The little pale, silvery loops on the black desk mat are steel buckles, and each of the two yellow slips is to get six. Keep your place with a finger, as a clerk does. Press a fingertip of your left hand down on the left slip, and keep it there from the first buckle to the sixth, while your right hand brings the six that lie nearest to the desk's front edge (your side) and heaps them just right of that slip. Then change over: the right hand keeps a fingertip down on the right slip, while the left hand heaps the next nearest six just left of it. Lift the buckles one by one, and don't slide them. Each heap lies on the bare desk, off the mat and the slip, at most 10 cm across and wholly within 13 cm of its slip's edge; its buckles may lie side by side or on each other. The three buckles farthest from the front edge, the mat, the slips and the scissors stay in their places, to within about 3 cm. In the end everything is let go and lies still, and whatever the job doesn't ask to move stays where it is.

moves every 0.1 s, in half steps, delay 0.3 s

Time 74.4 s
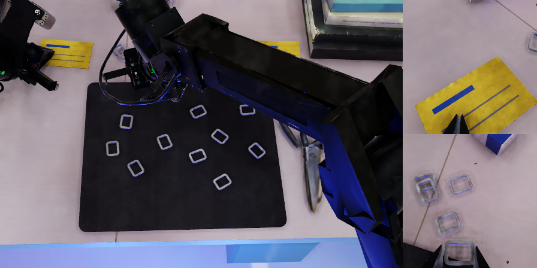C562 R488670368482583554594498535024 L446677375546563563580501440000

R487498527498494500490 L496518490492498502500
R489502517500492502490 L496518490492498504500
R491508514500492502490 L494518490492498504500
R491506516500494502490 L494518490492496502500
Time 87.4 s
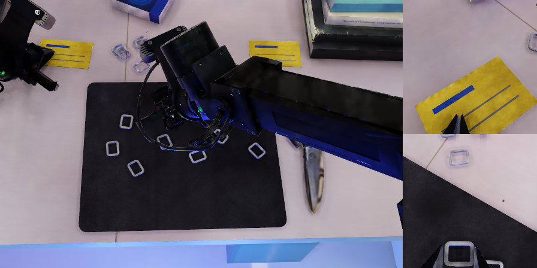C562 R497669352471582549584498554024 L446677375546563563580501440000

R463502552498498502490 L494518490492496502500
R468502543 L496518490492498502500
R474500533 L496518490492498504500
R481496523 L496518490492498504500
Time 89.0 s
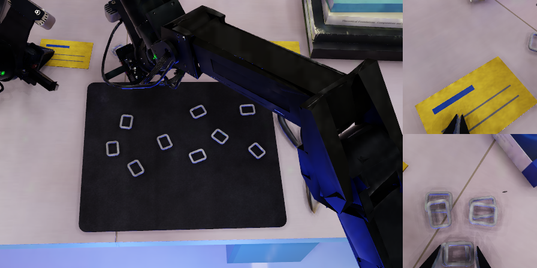C562 R484675372471583548584498554032 L446677375546563563580501440000

R496500498 L494518490492498502500
R496500498 L496518490492498504500
L496518490492496504500
L495518488492496502500
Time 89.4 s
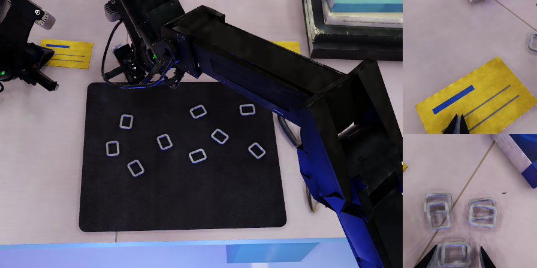C562 R484675373470582548584498554032 L446677375546563563580501440000

L492518490492496502500
L494518490492498504500
R500490498 L500500496496498500500
R500480498 L506482504500498496500
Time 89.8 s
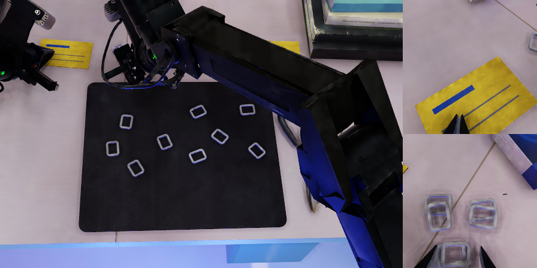C562 R483675373470582548584498554032 L446677375546563563580501440000

R522474499500502502468 L515464487498504500540
R542468504504506502468 L524446469496510504540
R556468511510508504477 L534446454496514504529
R557468519512508507477 L545464444496514504510
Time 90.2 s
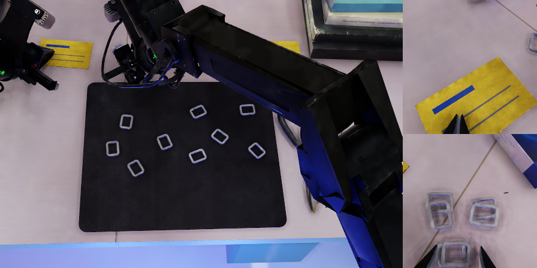C562 R484675371470583546583500555024 L446677374545565561580500441010

R557470523512508507477 L547478438496514504500
R557472521512506507490 L545480438498514504500
R555474517514506507490 L545478440500512504500
R553474517514504507490 L545482440498512504500
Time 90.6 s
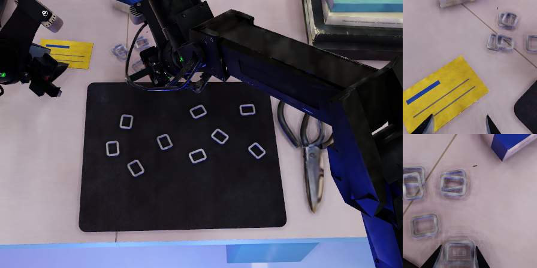C562 R499674372472583549586499550024 L454670362549569553574499433039

R555472521512504507490 L545484442498512504500
R557472521512506507490 L543486442498512504500
R557476519512506507490 L543488440498512504500
R531478516512504505490 L528488463500508502500
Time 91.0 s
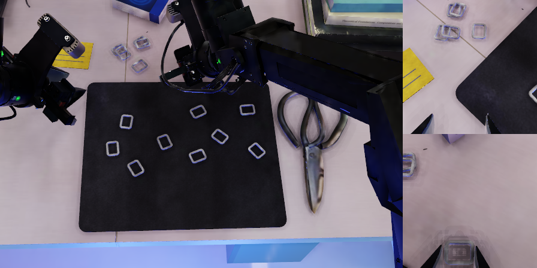C562 R511673372472581552588499547024 L462668349551572547569499427039

R533478516512504505490 L528490465500506502500
R545476514512504505490 L536492452498508504500
R557476517512504505490 L543492442498510504500
R569478523512506505490 L543492444496512502500
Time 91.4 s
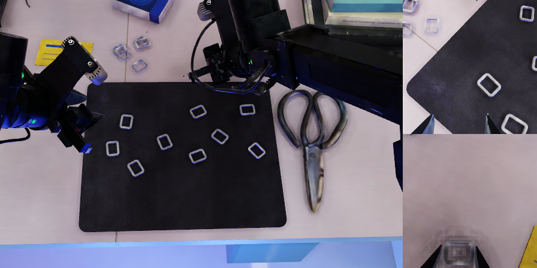C562 R518673372472579555589500546024 L469668340551575542564500423039

R569480521512506505490 L539494448496512504500
R555480517512506505490 L532496459496510502500
R545478516510502504490 L524498469
R541478516510500502490 L517498477
